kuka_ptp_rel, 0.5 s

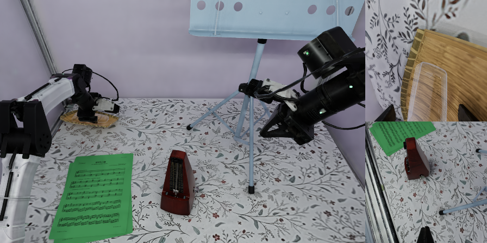R joints 37 81 98 -75 -20 -26, 220 -165 312, 22 56 -80, 93 -37 -1, 0. L joints -2 147 135 -51 0 89, 601 378 54, 45 -1 -89, -89 2 -45, 66. Camera -165 8 671, 76 2 -65, 2 -100 -1

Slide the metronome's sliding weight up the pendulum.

L: PTP_REL {A1 -1.05, A2 -16.39, A3 -19.37, A4 6.02, A5 3.53, A6 -8.33}
L: GRIP(65.8)
